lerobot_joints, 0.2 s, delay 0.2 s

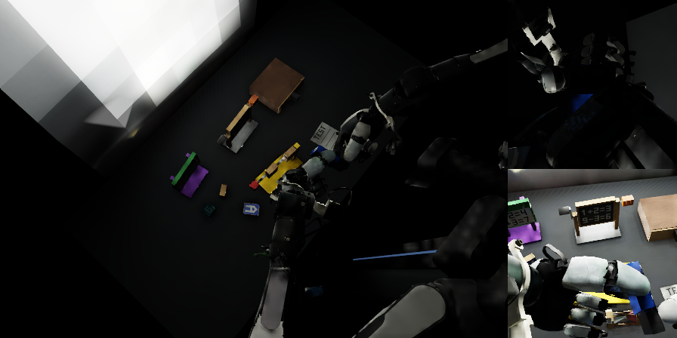R joints -22 -38 27 2 -31 53, 246 -33 196, 34 94 9, 18 3 -98, 58, tips -47 -113 68, -47 -31 74, -30 -74 2, -42 -74 -12, -52 -71 -29. L joints 26 -45 35 6 46 -67, 280 -2 202, 1 -100 -5, 19 5 -98, 45, tips 9 -105 79, 10 -34 81, 18 -73 14, 36 -72 6, 55 -70 -2. Camera 239 317 1011, 19 -21 -96, -76 -65 0
{"right_j1.pos": -22.1, "right_j2.pos": -37.7, "right_j3.pos": 27.3, "right_j4.pos": 1.7, "right_j5.pos": -31.0, "right_j6.pos": 53.4, "right_grip.pos": 61, "right_thumb_x.pos": -46.9, "right_thumb_y.pos": -113.3, "right_thumb_z.pos": 67.7, "right_index_x.pos": -47.1, "right_index_y.pos": -30.6, "right_index_z.pos": 74.0, "right_middle_x.pos": -29.9, "right_middle_y.pos": -74.4, "right_middle_z.pos": 2.2, "right_ring_x.pos": -41.6, "right_ring_y.pos": -73.6, "right_ring_z.pos": -11.5, "right_little_x.pos": -52.2, "right_little_y.pos": -71.3, "right_little_z.pos": -29.4, "left_j1.pos": 25.5, "left_j2.pos": -45.4, "left_j3.pos": 34.6, "left_j4.pos": 5.9, "left_j5.pos": 46.0, "left_j6.pos": -67.3, "left_grip.pos": 46, "left_thumb_x.pos": 9.3, "left_thumb_y.pos": -104.5, "left_thumb_z.pos": 79.1, "left_index_x.pos": 10.2, "left_index_y.pos": -34.1, "left_index_z.pos": 80.5, "left_middle_x.pos": 18.4, "left_middle_y.pos": -73.0, "left_middle_z.pos": 14.5, "left_ring_x.pos": 36.4, "left_ring_y.pos": -72.3, "left_ring_z.pos": 5.6, "left_little_x.pos": 55.3, "left_little_y.pos": -70.4, "left_little_z.pos": -1.8}

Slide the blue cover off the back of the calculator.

{"right_j1.pos": -20.0, "right_j2.pos": -40.5, "right_j3.pos": 27.7, "right_j4.pos": -1.6, "right_j5.pos": -32.8, "right_j6.pos": 57.2, "right_grip.pos": 68, "right_thumb_x.pos": -47.0, "right_thumb_y.pos": -112.9, "right_thumb_z.pos": 67.7, "right_index_x.pos": -47.2, "right_index_y.pos": -31.4, "right_index_z.pos": 73.8, "right_middle_x.pos": -29.9, "right_middle_y.pos": -74.4, "right_middle_z.pos": 2.2, "right_ring_x.pos": -41.6, "right_ring_y.pos": -73.6, "right_ring_z.pos": -11.5, "right_little_x.pos": -52.2, "right_little_y.pos": -71.3, "right_little_z.pos": -29.4, "left_j1.pos": 25.5, "left_j2.pos": -45.5, "left_j3.pos": 34.5, "left_j4.pos": 5.9, "left_j5.pos": 45.9, "left_j6.pos": -67.3, "left_grip.pos": 0, "left_thumb_x.pos": 9.4, "left_thumb_y.pos": -104.6, "left_thumb_z.pos": 79.1, "left_index_x.pos": 10.2, "left_index_y.pos": -34.1, "left_index_z.pos": 80.5, "left_middle_x.pos": 18.4, "left_middle_y.pos": -73.0, "left_middle_z.pos": 14.5, "left_ring_x.pos": 36.4, "left_ring_y.pos": -72.3, "left_ring_z.pos": 5.6, "left_little_x.pos": 55.3, "left_little_y.pos": -70.4, "left_little_z.pos": -1.8}
